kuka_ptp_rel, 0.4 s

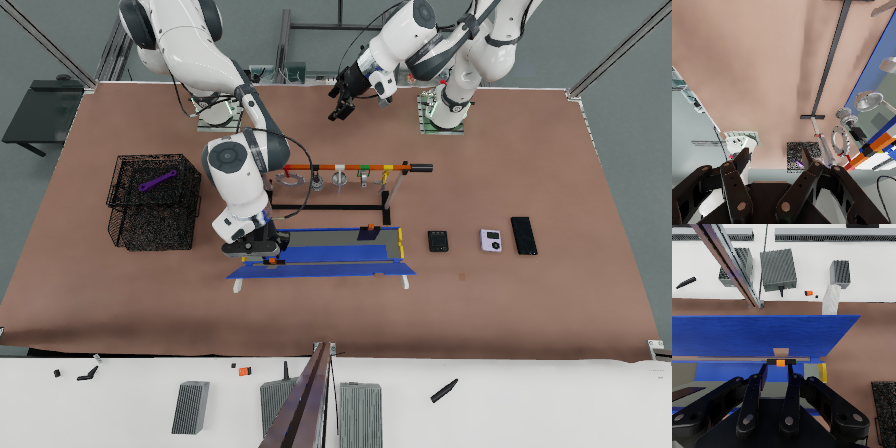R joints 46 35 -22 -76 6 127 25, 710 -156 291, 32 4 -95, 3 -100 -4, 36. L joints -68 -16 9 -137 -32 150 -127, 257 6 358, 0 -58 -81, 100 0 0, 84. Camera 868 27 1050, -31 0 -95, -1 100 0

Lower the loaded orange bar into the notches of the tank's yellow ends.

R: PTP_REL {A1 -0.17, A2 0.34, A3 0.14, A4 0.54, A5 -0.12, A6 -0.43, A7 0.06}
R: GRIP(36.1)
L: GRIP(84.7)
